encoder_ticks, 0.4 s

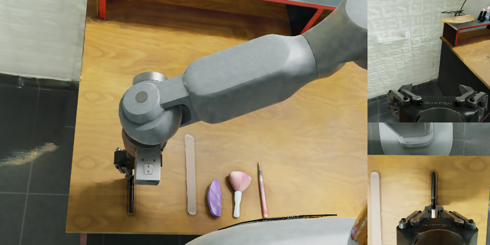R joints -158 -90 93 99 -1 -12 -64, 296 87 14, 0 0 -100, 8 100 0, 10. L joints 135 -40 -114 -91 -40 24 77, 298 588 283, 72 -39 -57, -47 -88 1, 102. Camera 5 197 849, 44 -25 -86, -11 -97 22
245,1020,3110,3173,2038,1906,1320,10,3587,1588,750,1008,1588,2326,2920,102

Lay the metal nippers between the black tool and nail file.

245,1020,3110,3173,2038,1906,1320,25,3587,1588,750,1008,1588,2326,2920,102
